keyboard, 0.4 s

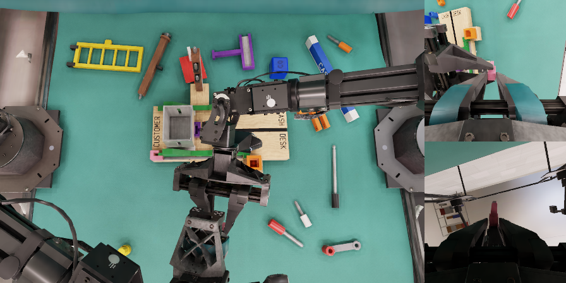R 8 492 -38, -7 40 -92, 96 -23 -17, 14. L 5 482 -52, 28 89 35, -6 39 -92, 12. Camera 673, 0 98 22, 100 0 0

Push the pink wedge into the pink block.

R> a1 r6 j1 z15 L> d1 r2 x12
